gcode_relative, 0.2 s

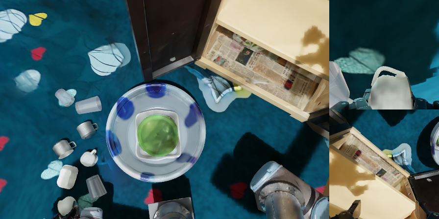R 376 -274 622, 47 3 -88, -2 100 3, 87. L 97 657 65, 60 13 -79, -27 96 -4, 58. Camera 209 219 1101, 24 -4 -97, -14 -99 0

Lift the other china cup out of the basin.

T1 G91 G1 X0.0 Y0.0 Z0.0 A0.0 B0.0 C0.0 S87.6
T2 G91 G1 X0.5 Y-0.1 Z-2.7 A0.0 B0.0 C0.0 S18.7
